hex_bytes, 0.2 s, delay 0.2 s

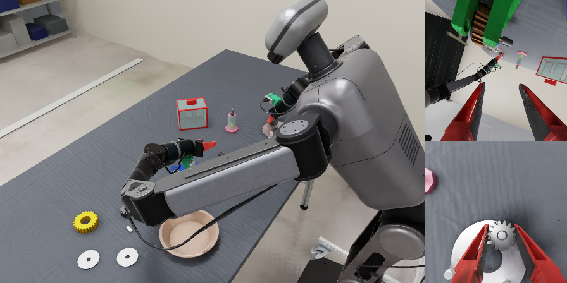R 273 878 1252, -32 87 37, 75 -1 66, 42. L -23 743 921, 67 32 67, -74 30 60, 55. Camera 906, 0 63 78, 100 0 0

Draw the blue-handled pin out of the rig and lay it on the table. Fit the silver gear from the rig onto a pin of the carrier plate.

8167F880E800800800FFF800800800800800800622
